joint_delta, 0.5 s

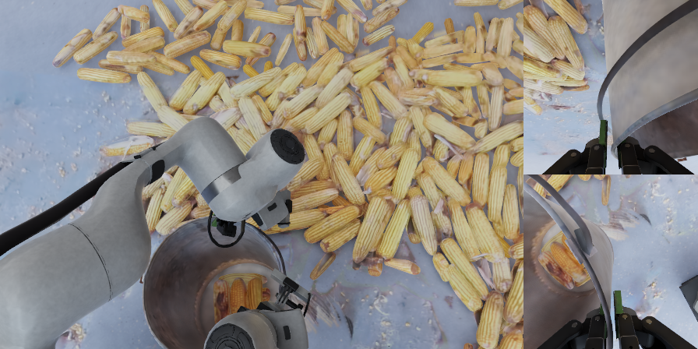R joints 4 -57 52 -154 27 115 59, 231 -61 395, 27 -15 -95, -45 -89 1, 6. L joints -18 6 -20 -110 19 97 44, 443 83 410, -4 41 -91, -100 -8 1, 9. Camera 75 -60 1332, 47 6 -88, 12 -99 0

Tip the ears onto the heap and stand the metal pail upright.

R463552438563433496330495 L538476533526428445464491
